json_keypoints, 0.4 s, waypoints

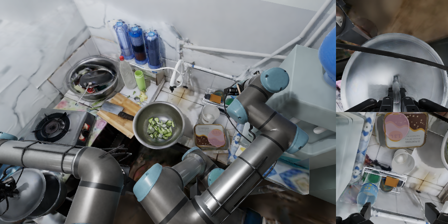R 370 -350 426, 47 -1 -88, 1 100 0, 88. L -104 637 280, 0 -1 -100, -80 60 -1, 13. Camera -114 -50 1077, 49 3 -87, 6 -100 -1
{"right": {"points": [314.2, -349.4, 532.3, 369.6, -403.9, 426.2, 371.1, -296.4, 426.2]}, "left": {"points": [-104.5, 637.6, 400.0, -117.3, 646.6, 279.9, -90.9, 627.0, 280.2]}}

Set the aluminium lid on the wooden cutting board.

{"left": {"points": [25.1, 673.6, 398.0, 19.1, 676.4, 277.8, 33.8, 662.2, 278.4]}}
